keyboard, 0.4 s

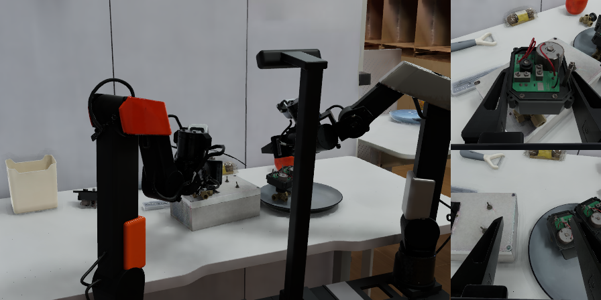R 121 356 1317, -48 34 81, 86 0 51, 63. L -48 380 1239, 14 16 98, 99 2 -15, 51. Camera 528, 0 26 96, 100 0 0

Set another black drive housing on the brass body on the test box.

L> d3 f1 x12
